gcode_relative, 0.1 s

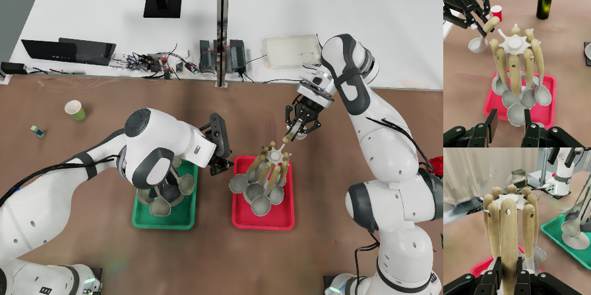R 486 -248 384, -67 46 -58, 56 83 0, 21. L 368 -37 447, 13 -58 -81, -98 -18 -2, 37. Camera 25 -16 1267, 42 0 -91, 4 -100 2

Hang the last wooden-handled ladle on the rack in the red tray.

T1 G91 G1 X0.2 Y-0.4 Z-0.1 A0.0 B0.2 C0.1 S0.1
T2 G91 G1 X0.0 Y0.0 Z0.0 A0.0 B0.0 C0.0 S37.0
